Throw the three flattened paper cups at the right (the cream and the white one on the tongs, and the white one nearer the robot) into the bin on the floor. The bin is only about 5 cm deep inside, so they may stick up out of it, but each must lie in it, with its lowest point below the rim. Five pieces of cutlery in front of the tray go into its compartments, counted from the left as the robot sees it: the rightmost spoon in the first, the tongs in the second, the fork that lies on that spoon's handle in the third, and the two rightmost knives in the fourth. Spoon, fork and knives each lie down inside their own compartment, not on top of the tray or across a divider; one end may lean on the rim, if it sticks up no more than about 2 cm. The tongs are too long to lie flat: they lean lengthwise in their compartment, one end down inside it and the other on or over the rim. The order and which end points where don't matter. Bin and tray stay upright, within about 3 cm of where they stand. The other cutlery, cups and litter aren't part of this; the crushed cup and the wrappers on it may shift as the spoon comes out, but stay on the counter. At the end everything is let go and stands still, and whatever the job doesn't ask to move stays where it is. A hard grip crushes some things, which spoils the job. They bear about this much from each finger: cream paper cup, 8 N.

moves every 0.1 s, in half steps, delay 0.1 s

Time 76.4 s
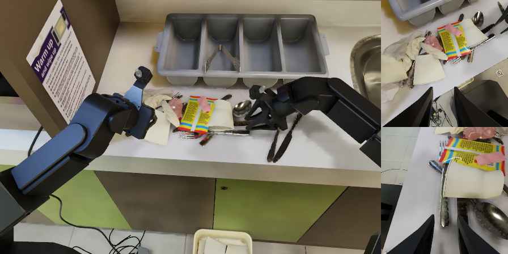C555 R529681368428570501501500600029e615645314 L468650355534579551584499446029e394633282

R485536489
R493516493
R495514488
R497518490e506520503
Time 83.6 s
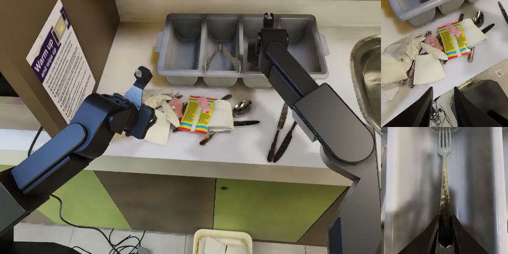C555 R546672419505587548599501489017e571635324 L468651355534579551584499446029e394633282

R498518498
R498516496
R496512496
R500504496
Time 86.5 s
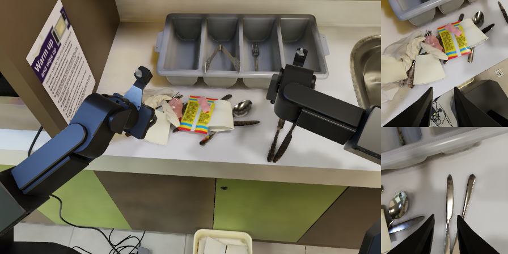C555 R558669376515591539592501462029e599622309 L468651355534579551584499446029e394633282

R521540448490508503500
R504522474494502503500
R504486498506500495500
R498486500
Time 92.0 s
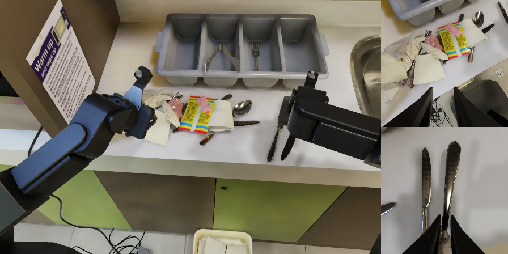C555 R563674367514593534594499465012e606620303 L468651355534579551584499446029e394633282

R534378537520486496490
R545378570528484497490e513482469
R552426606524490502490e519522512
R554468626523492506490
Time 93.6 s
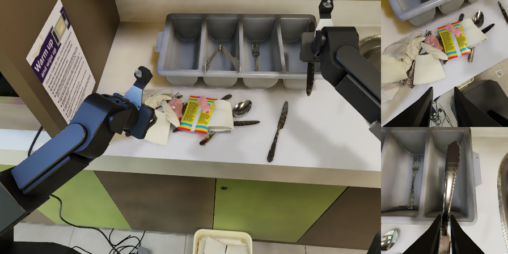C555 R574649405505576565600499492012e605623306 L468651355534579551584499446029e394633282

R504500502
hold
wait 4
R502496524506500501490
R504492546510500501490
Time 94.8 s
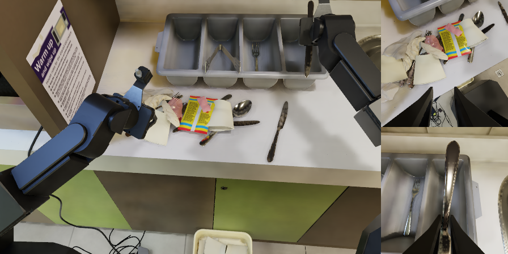C555 R575646423504566575600499495012e597628314 L468651355534579551584499446029e394633282

R523530570510510503490e446548545
R522556524498510504490e502542522
R508572501489500507490
R504574498486498501490
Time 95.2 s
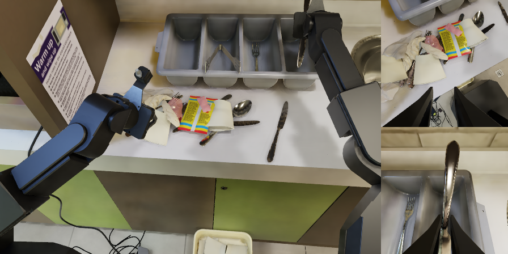C555 R577653436507562578600500491012e586637323 L468651355534579551584499446029e394633282

R492570499482496502490
R488572499478496502490
R496570504480500502490
R495566507480500500490
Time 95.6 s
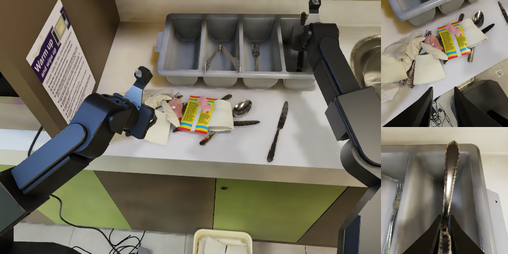C555 R578667436505571570600501492012e586642325 L468651355534579551584499446029e394633282

R494552505486500499490
R498534504
R502520500
R498518498
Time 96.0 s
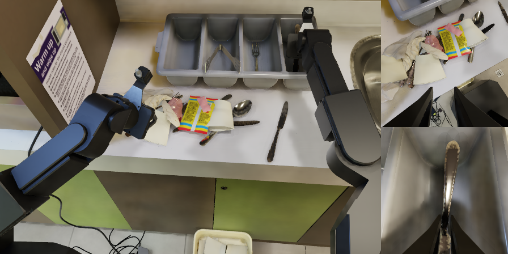C555 R577676436505577564600501491012e581646328 L468651355534579551584499446029e394633282

R498514498
R498512498
R498504498
R498502498
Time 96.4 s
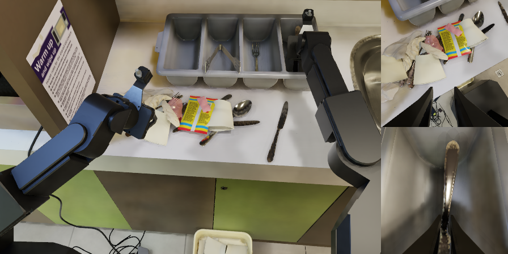C555 R577678436505577564600501491012e582647328 L468651355534579551584499446029e394633282

R498502498500498498519
R498504498500498498519
R498502498500498498517
hold
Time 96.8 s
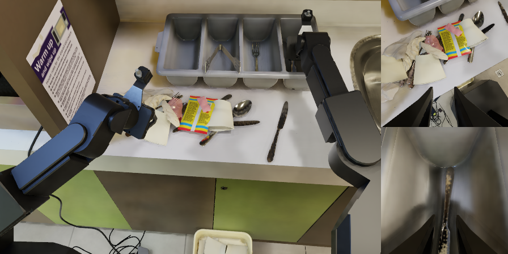C555 R577679436505577564600501492028e582647328 L468651355534579551584499446029e394633282

hold
hold
hold
hold
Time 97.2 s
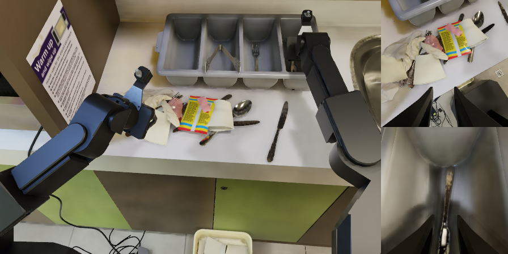C555 R577679436505577564600500492029e583647328 L468651355534579551584499446029e394633282

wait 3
R500480496504500502500
R499460490508500501500
R498420480516500499500
R492390475520498498500
R480400438510494499500
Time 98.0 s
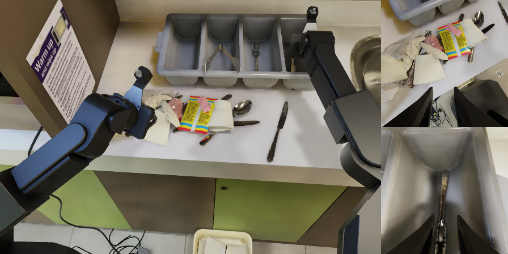C555 R578674435507574567599501489029e588644326 L468651355534579551584499446029e394633282

R475428406498494500500
R470460376486490499500e595470443
R465478365480490500500e581478446
R451486362480488504500
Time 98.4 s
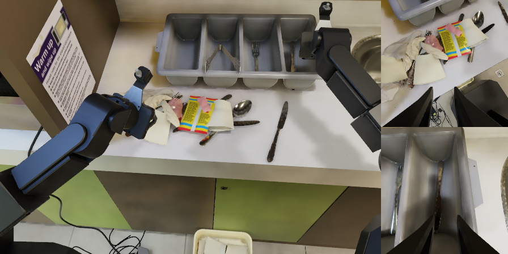C555 R580660418509575565599500487029e603635316 L468651355534579551584499446029e394633282

R455484360480490500500
R447496366484496499500
R440518375484500499500
R419550385482500498500
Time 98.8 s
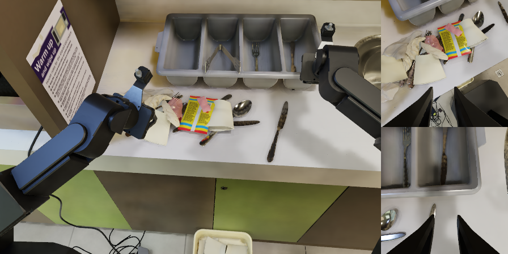C555 R572659388505585552599503486029e613629305 L468651355534579551584499446029e394633282

R412560396484502497500e468474501
R409556402486502497500e457474510
R407546408491502493500
R421536427492498497500
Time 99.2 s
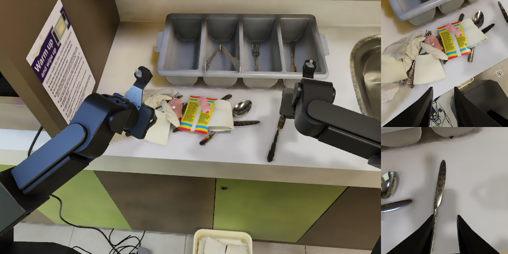C555 R559671367508592540597502476029e610626305 L468651355534579551584499446029e394633282

R435526448494494499500
R463516473
R479496494504496500500
R488486499
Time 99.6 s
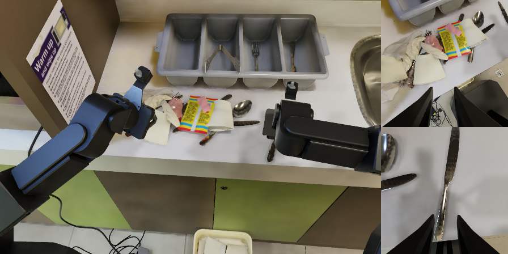C555 R551678358509593534597500476029e605625308 L468651355534579551584499446029e394633282

R488486503
R488488503
R488488503
R490490501
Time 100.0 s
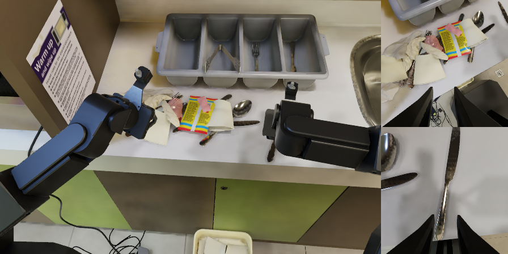C555 R550677358509593535597500476029e605624307 L468651355534579551584499446029e394633282

R492492501
R494496501
hold
hold
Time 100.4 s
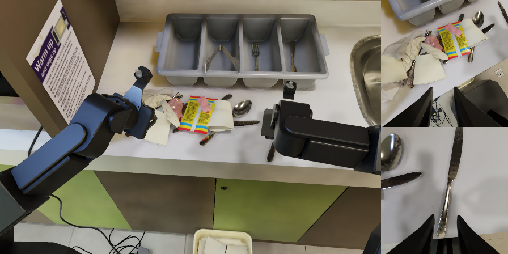C555 R549676358508593536597500477029e604624307 L468651355534579551584499446029e394633282

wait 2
R503518506500498500500
R505536510500496500500
R507564511498494500500
R511586509494492501500
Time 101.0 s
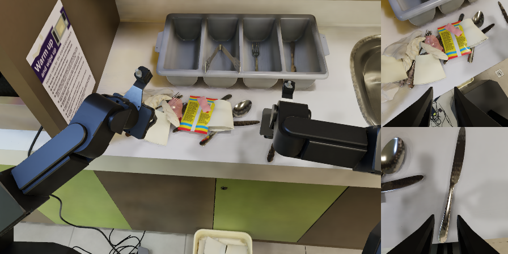C555 R549678360508592538598501478029e604626309 L468651355534579551584499446029e394633282

R510568499494494501500e523564530
R512542495e518546518
R503530490
R505530491
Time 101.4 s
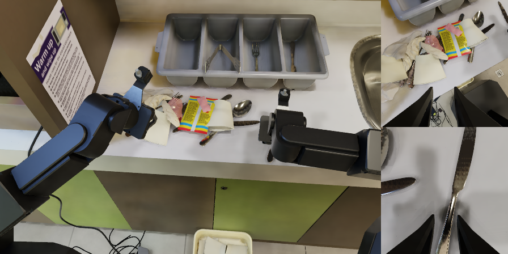C555 R549687362507592538598501481029e606635314 L468651355534579551584499446029e394633282

R507528493
R507528491
R507528491
R507526491494498499500
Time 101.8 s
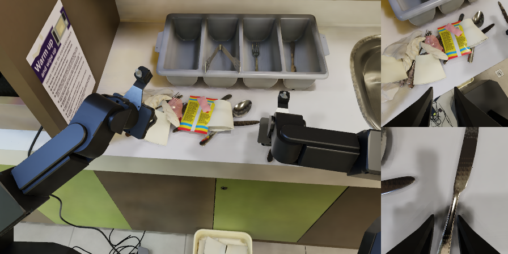C555 R549689362506592539598502481030e607636314 L468651355534579551584499446029e394633282

R509526493494498499500
R509526493494498499500
R509526493
R509526493496500496500
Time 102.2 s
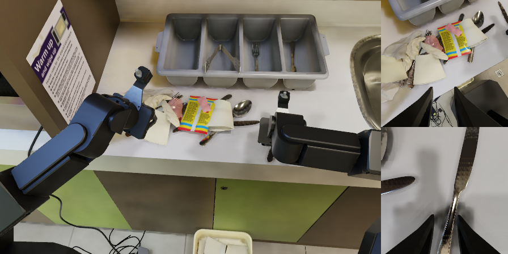C555 R549689362505592539598502482030e607636314 L468651355534579551584499446029e394633282

R509526493496500496470
R507526491494500497470
R503526492494498499484
R503524490494500497492
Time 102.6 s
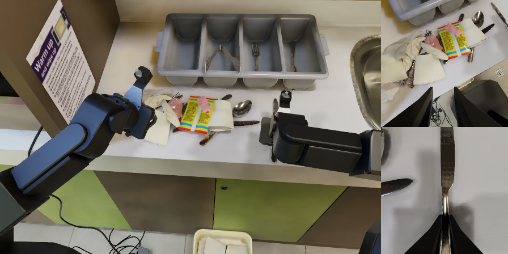C555 R550689363506591540598502481010e608636314 L468651355534579551584499446029e394633282

R503524490494500497492
R503524490492500497492
R503512490492500497492
R503500490492500497492
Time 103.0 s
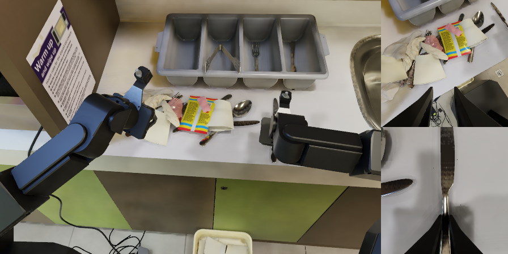C555 R550689363506591541598503481010e608636314 L468651355534579551584499446029e394633282

R505500491492500497492e500500500
R506502495e500508504
R502510498
R502502496
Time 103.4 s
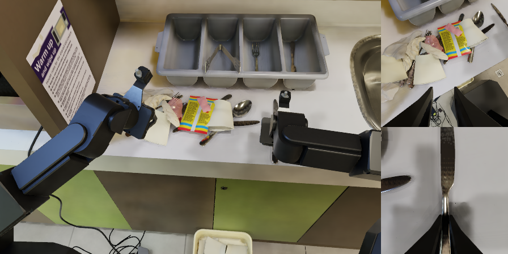C555 R550689362506593537598501482010e608636314 L468651355534579551584499446029e394633282

R502502496
R502502496
R502502496
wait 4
R499484494
R499468490
